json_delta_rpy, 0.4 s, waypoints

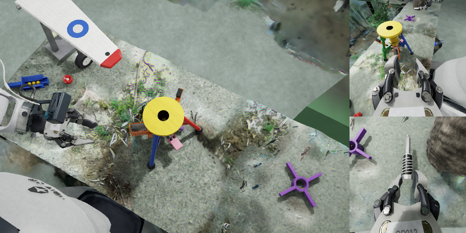R 361 -641 52, 70 -3 -71, -5 -100 0, 26. L 286 81 184, 34 -88 -34, -93 -36 0, 38. Camera 176 -213 956, 30 17 -94, 48 -88 0

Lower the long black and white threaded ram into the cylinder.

{"right": {"position": {"x": 54.5, "y": 66.1, "z": 94.3}, "rotation": {"roll": -11.7, "pitch": -2.8, "yaw": 20.3}, "grip": 0.00}, "left": {"rotation": {"roll": -0.1, "pitch": 0.0, "yaw": 0.1}}}
